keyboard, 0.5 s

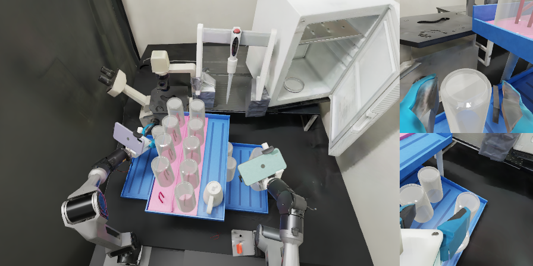R 203 828 399, -13 63 76, 93 -20 32, 94. L -203 869 594, 55 31 77, 81 0 -58, 58. Camera 993, -1 83 56, 100 1 0

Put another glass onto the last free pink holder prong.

R> d16 f5 w15 i1 e7 j4 L> d4 r25 w1 i2 l2 x40
